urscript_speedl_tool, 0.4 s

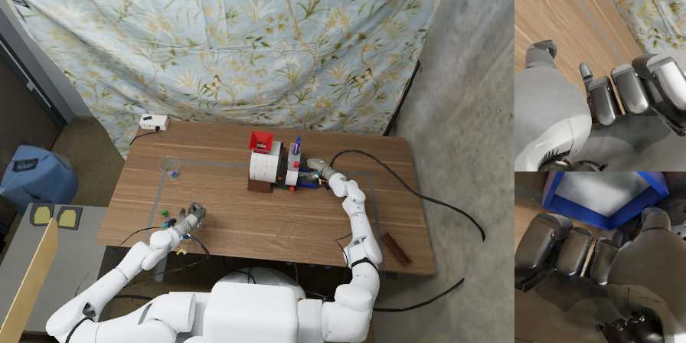R 225 1287 810, -45 89 5, -4 4 -100, 38, tips -39 -148 235, -35 -197 235, -9 -152 134, 12 -153 130, 32 -157 124. L -283 1230 596, -41 30 86, 91 12 39, 37, tips -56 145 228, -56 195 230, -23 155 127, -2 156 126, 18 164 119. Camera 1329, 1 84 54, 100 -1 0

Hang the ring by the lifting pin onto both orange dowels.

speedl(in_tool([-0.001, -0.001, 0.000, 0.01, -0.01, 0.01]), a=5) # right
rq_move(146) # right
set_thumb([0.000, 0.000, 0.000]) # right
set_index([0.000, 0.000, 0.000]) # right
set_middle([0.000, 0.000, 0.000]) # right
set_ring([0.000, 0.000, 0.000]) # right
set_little([0.000, 0.000, 0.000]) # right
speedl(in_tool([-0.029, -0.104, 0.031, 0.13, 0.05, -0.05]), a=5) # left
rq_move(156) # left
set_thumb([0.000, 0.000, 0.000]) # left
set_index([0.000, 0.000, 0.000]) # left
set_middle([0.000, 0.000, 0.000]) # left
set_ring([0.000, 0.000, 0.000]) # left
set_little([0.000, 0.000, 0.000]) # left
